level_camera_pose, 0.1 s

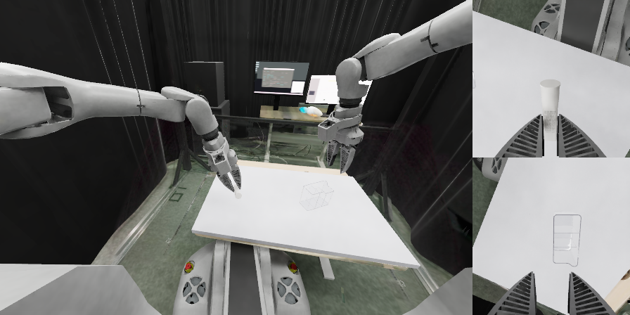R 393 341 526, 19 98 6, -33 1 94, 46. L -1 428 502, 33 94 8, -92 34 -21, 19. Base. Camera 570, 0 50 87, 100 0 0
R598585382519598506467501594046 L500607376533594508408534479019 B500500500

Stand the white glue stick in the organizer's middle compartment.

R598584379523597508467500594046 L507607375541591504414541470006
